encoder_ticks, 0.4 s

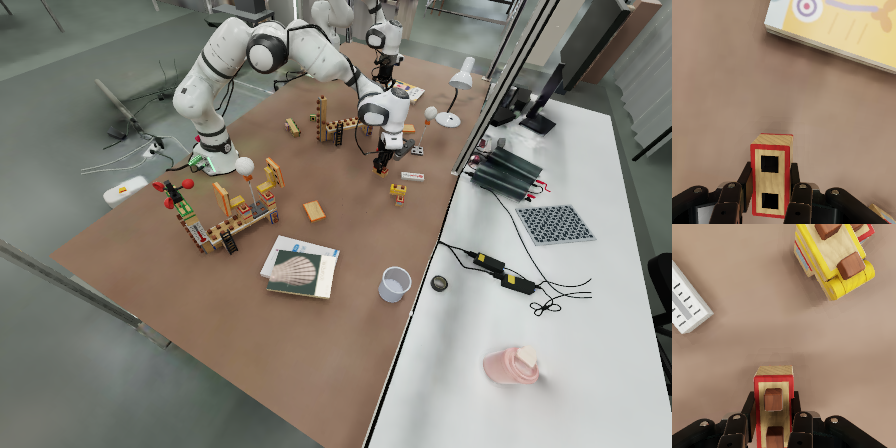R joints 26 45 -4 -83 6 128 33, 669 -247 59, 1 1 -100, -22 -98 -1, 32. L joints -88 18 62 -144 -30 149 -101, 430 367 66, 2 1 -100, 98 21 2, 33. Camera 865 -1173 860, -23 55 -80, 89 46 6
2339,2564,2000,1104,2114,3508,2420,32,1049,2257,2754,409,1705,3748,896,33

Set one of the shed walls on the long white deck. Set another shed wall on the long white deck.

2337,2548,1998,1093,2115,3494,2422,0,1029,2232,2774,398,1725,3738,877,0
